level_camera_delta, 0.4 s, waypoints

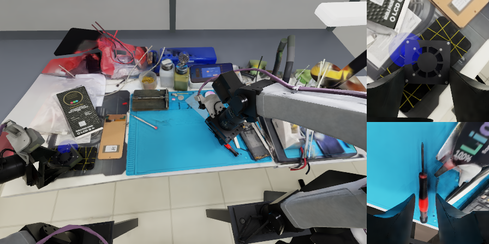R 174 518 215, -10 99 11, 75 0 67, 30. L -341 505 128, 56 60 57, 74 -4 -67, 63. Camera 543, 5 88 47, 100 -6 0

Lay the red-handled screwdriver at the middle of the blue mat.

R501509496496501499499 L497501502501500502459
